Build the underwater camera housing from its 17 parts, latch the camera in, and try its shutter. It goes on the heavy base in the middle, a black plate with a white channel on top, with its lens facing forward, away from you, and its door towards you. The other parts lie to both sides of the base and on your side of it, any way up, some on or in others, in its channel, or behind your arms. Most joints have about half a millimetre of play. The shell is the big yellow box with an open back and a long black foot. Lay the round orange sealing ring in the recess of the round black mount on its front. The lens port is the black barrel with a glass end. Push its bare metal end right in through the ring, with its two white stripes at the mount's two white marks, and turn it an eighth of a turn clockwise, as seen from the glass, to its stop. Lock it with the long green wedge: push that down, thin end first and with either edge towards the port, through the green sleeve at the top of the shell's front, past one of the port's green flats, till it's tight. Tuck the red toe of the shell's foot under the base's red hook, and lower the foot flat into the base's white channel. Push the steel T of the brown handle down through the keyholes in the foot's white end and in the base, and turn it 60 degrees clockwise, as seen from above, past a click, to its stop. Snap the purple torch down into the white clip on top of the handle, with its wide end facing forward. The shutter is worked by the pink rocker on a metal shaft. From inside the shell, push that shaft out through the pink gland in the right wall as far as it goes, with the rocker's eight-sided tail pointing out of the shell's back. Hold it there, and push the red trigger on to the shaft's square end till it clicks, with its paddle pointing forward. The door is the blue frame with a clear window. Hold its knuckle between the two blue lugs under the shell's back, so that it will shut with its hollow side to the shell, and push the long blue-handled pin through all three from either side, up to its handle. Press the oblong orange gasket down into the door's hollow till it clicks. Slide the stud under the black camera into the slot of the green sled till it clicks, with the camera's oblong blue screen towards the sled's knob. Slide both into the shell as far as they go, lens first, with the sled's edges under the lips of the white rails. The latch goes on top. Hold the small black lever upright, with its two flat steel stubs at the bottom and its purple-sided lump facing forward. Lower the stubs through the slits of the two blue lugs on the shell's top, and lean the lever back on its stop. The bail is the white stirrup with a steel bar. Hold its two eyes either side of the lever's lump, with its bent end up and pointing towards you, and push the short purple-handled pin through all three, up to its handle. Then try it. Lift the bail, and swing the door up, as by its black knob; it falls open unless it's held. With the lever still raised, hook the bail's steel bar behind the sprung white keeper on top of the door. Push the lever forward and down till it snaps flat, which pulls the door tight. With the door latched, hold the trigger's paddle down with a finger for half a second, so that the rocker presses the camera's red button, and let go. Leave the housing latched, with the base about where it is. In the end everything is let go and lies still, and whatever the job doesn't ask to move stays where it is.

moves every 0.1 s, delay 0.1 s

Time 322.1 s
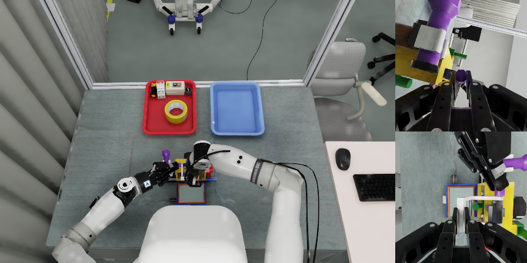C560 R493774354474597498499501600013e564712324 L483779370584513552501597475016e405753289

L505500499
L505500499
L500500500
hold
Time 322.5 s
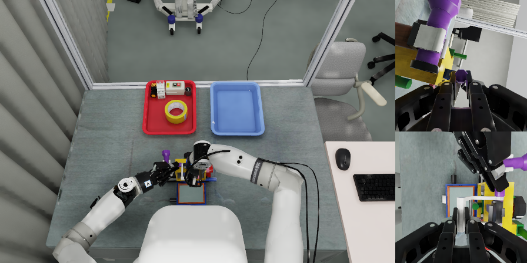C560 R493774354475597499499501600013e564711324 L483779371584513553501597475016e405753289

hold
hold
L501500500500499500514
L501500500500499500509
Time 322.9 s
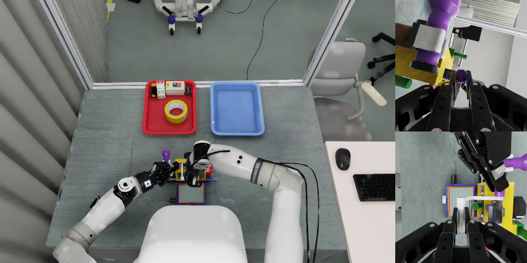C560 R493774354474597499499501600013e564711324 L483779371584513552501597475017e405753289

L501500499500500500506
hold
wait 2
L495500498
L490499495
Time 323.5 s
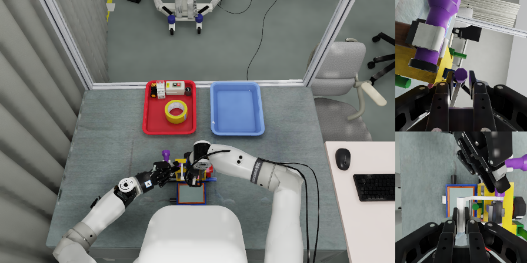C560 R493774354474597499499501600013e564711324 L483779370584513552501597475025e404753289

L483498491
L480497489
L483508487489494503500
L488518485478489506500
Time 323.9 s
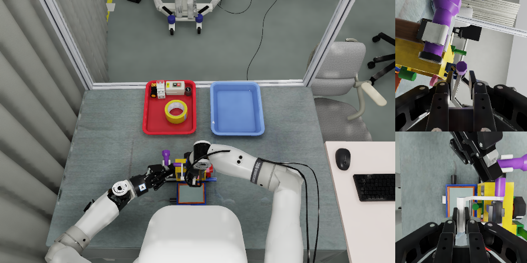C560 R493774354474597499499501600013e564711324 L478779366583515554501596471025e400751285

L493522483476489508500
L495523484477489509500
L497524484477489510500
L498525485477489510500
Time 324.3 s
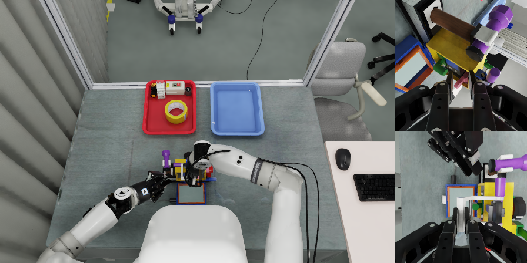C560 R493774354474597499499501600013e564711324 L474790360569546556497579439025e396751281

L502524487479490510500
L504524488480491511500
L504522489481492511500
L503521490482492511500
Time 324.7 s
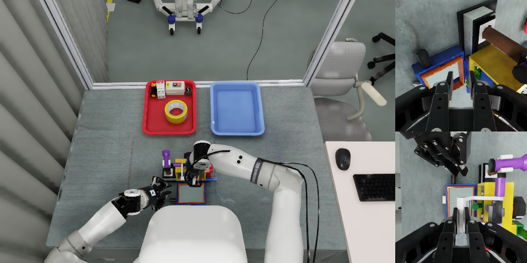C560 R493774354474597499499501600013e564711324 L474802353550574545495554416025e401754282

L503522489483492511500
L504521488483492511500
L503517490487493509500e516501515
L504512493491494507500e510497515
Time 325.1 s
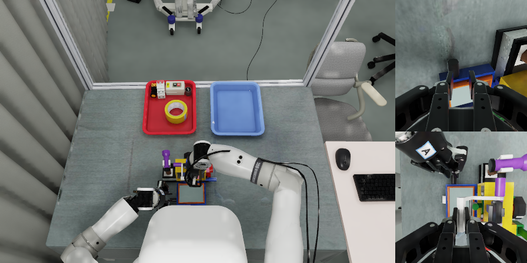C560 R493774354474597499499501600013e564711324 L474812347530591528499530405025e410757286

L500506498495497505500
L502500501
hold
hold
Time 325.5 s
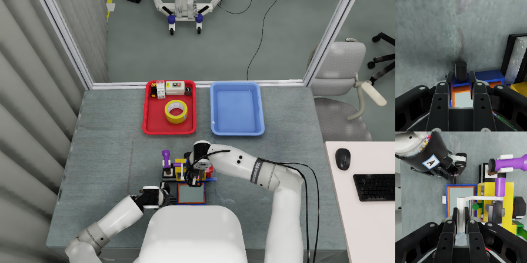C560 R493774354474597499499501600013e564711324 L474814346524594524501524403025e413757290

hold
L502506503500500499500
L503513505
L503514504
L504512503
L503509503e502497506
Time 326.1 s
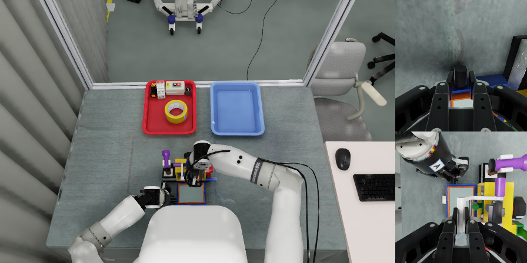C560 R493774354474597499499501600013e564711324 L475819347525594524501524403025e414757290

L502506502e500496506
L499501502501501500495
L498500501501500500495
L498500501501500501493
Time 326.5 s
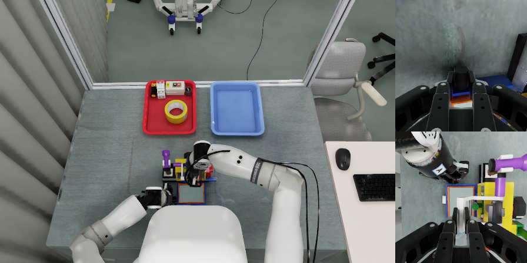C560 R493774354474597499499501600013e564711324 L477821347526594524501524403022e415757292

L499500501500500500493
L499500501500500500493
L499500501500500500495
L499500501500500500495
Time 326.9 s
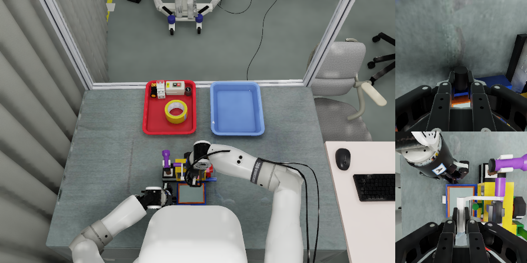C560 R493774354474597499499501600013e564711324 L476821347526594524501524403020e415757292

L499500501500500500507
hold
hold
hold
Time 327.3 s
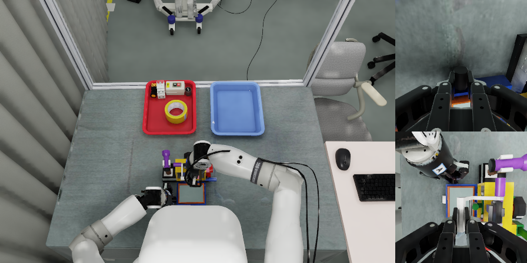C560 R493774354474597499499501600013e564711324 L476821348526594524501524403020e415757292

L500497500501500500500
L499495499
L500490498503500500500
L500486498505499500500
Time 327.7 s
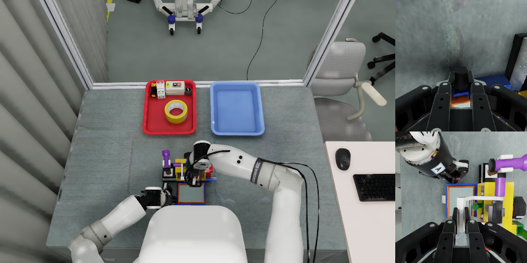C560 R493774354474597499499501600013e564711324 L476819347525593525500526403020e414756291

L500483499506500500500
L500480500506500500500
L500479502506500500500
L500478505507500500500
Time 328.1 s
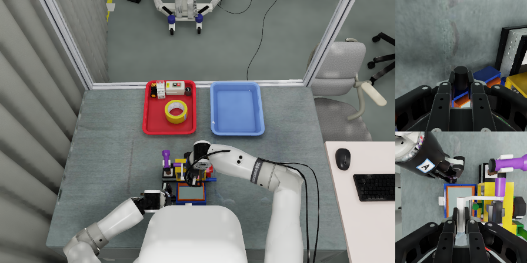C560 R493774354474597499499501600013e564711324 L476812347525591532500533406020e411756289

L500479507507500500500
L500479509507499500500
L499479512507499500500e493491508
L499480514507500500500e493490510
